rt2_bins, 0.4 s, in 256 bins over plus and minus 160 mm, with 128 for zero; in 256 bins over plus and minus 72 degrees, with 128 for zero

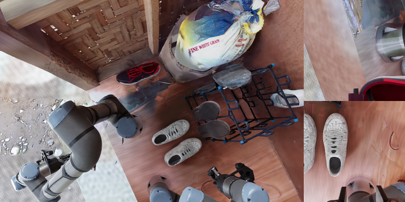R 271 -151 414, -16 -3 -99, 15 -99 0, 40. L -329 198 139, 75 1 -66, 64 -28 72, 11. Camera 143 207 1368, 3 7 -100, 90 -43 0

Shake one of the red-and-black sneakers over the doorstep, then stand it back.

0 128 128 128 128 128 128 137 172 185 194 150 148 92 254
